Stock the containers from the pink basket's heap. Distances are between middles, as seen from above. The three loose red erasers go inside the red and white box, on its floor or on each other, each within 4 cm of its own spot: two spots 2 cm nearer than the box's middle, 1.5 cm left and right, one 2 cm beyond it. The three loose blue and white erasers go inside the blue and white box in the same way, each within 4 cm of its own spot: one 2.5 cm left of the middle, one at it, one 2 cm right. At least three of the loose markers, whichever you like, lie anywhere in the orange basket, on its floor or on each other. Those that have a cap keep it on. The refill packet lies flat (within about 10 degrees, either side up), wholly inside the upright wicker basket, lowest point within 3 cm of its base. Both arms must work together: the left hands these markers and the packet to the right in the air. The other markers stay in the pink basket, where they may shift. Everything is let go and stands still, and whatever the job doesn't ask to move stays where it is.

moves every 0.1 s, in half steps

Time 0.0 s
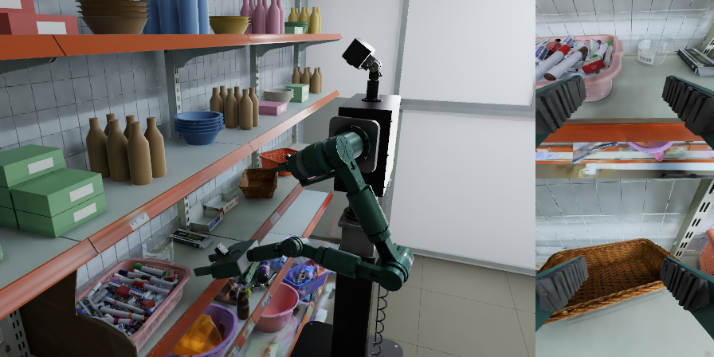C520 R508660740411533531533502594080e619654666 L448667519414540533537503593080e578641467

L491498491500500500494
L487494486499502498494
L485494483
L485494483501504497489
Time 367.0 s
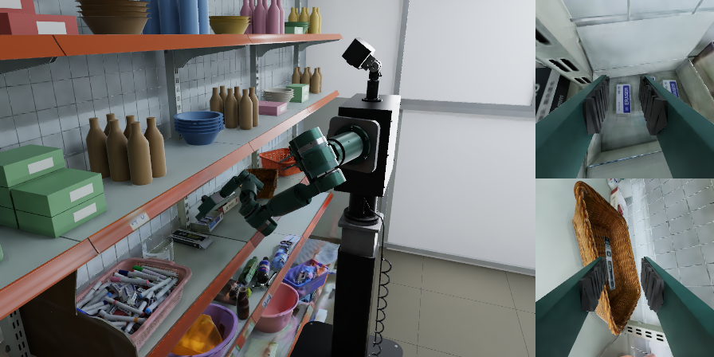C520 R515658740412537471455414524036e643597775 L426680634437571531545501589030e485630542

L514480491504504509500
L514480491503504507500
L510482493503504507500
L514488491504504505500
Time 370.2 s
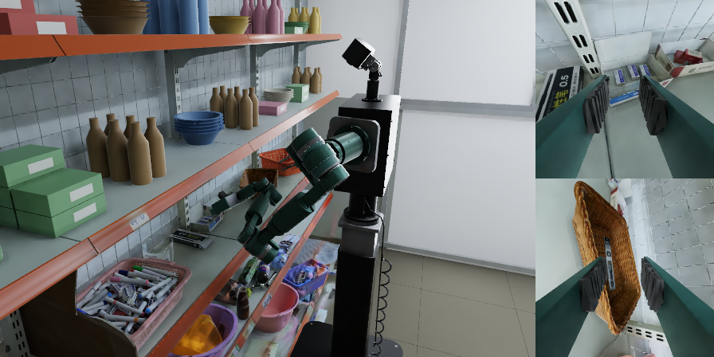C520 R515658740412537471455414524036e643597775 L443669624436559550561500579030e485642519

hold
hold
hold
hold
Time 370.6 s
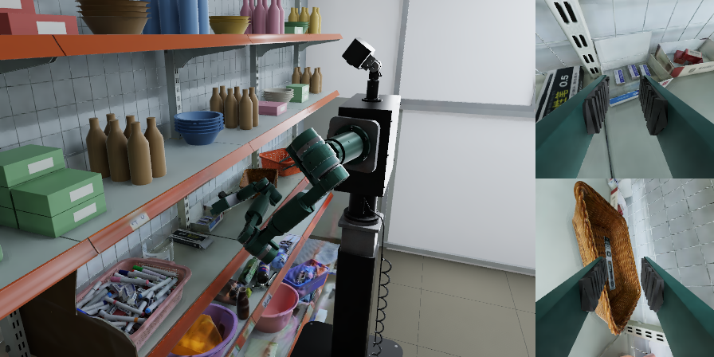C520 R515658740412537471455414524036e643597775 L443669624436559550561500579030e485642519

hold
hold
hold
hold
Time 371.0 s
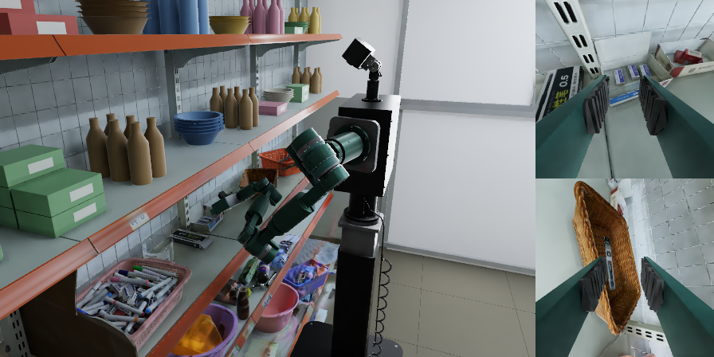C520 R515658740412537471455414524036e643597775 L443669624436559550561500579030e485642519

done
